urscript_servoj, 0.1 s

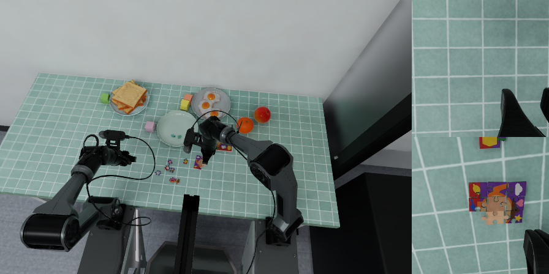R joints 46 115 -79 0 58 -37, 264 -26 41, 0 0 -100, 99 -12 0, 0. L joints 2 59 -23 -5 38 7, 194 299 82, 35 0 -94, -1 -100 0, 29. Camera -153 -37 979, 46 3 -89, 9 -100 2
servoj([0.8053, 2.0131, -1.3704, -0.0065, 1.0157, -0.6435]) # right
rq_move(255) # right
servoj([0.0407, 1.0251, -0.4034, -0.0934, 0.6701, 0.1212]) # left
rq_move(181) # left

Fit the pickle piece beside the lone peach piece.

servoj([0.8035, 2.0100, -1.3754, -0.0061, 1.0206, -0.6444]) # right
rq_move(178) # left
